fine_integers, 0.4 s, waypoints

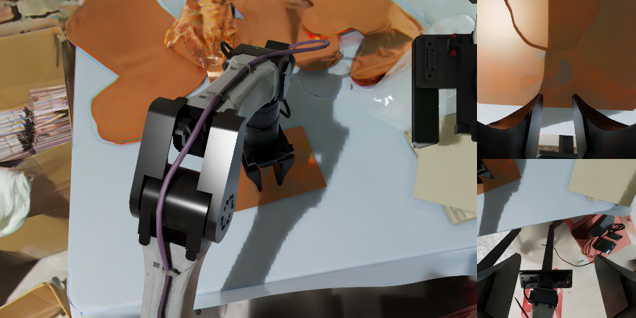R 272 -197 315, 46 -1 -89, -2 -100 0, 87. L 377 14 16, -5 1 -100, 33 -95 -3, 33. Camera 2 6 721, 51 8 -86, 4 -100 -7
27241,-19695,31458,30422,-362,7455,8700,37709,1398,1589,-30749,-5157,747,3290

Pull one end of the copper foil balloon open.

27238,-19693,31461,30423,-361,7455,8700,37853,1354,1658,-30768,-5161,689,3217
